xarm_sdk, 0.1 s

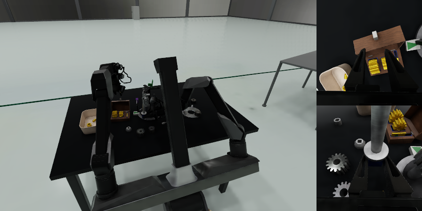R 321 82 80, 25 92 -30, 97 -26 2, 22. L 517 216 153, 47 -10 -88, -48 -86 -16, 31. Camera -512 246 680, 81 -25 -53, -29 -96 0
right.set_servo_cartesian([320.9, 82.4, 80.2, 176.8, -72.6, 77.9])
right.set_gripper_position(200)
left.set_servo_cartesian([517.4, 215.8, 153.1, -170.0, -27.0, -34.0])
left.set_gripper_position(283)

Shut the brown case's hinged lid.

right.set_servo_cartesian([320.9, 82.4, 80.3, 176.8, -72.6, 77.9])
right.set_gripper_position(0)
left.set_servo_cartesian([525.7, 209.2, 146.9, -173.7, -30.2, -25.6])
left.set_gripper_position(272)
